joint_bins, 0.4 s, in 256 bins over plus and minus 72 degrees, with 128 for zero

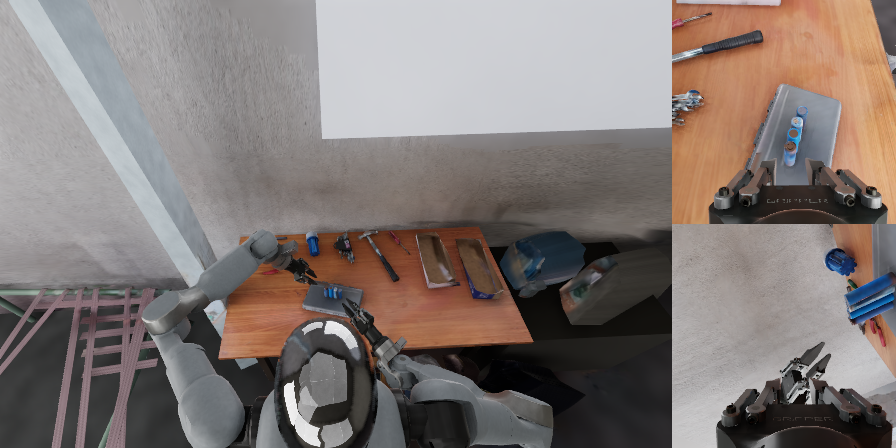R joints -64 35 -30 111 149 3 -37, 421 -68 199, 81 58 11, -17 41 -90, 29. L joints -4 -49 50 -78 -30 29 61, 543 47 165, 2 -57 -82, -100 -2 -1, 30. Camera -115 -11 1256, 66 -3 -75, -5 -100 -1

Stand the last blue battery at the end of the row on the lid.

128 128 128 128 128 128 128 75 128 128 128 128 128 128 128 78
